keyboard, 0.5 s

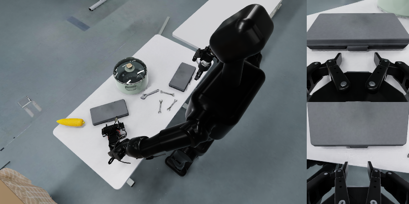R 304 1033 814, -15 99 8, 47 0 88, 43. L -282 1103 478, -27 54 79, 95 0 32, 75. Camera 1113, -1 86 50, 100 1 0

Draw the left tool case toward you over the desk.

L> a1 f1
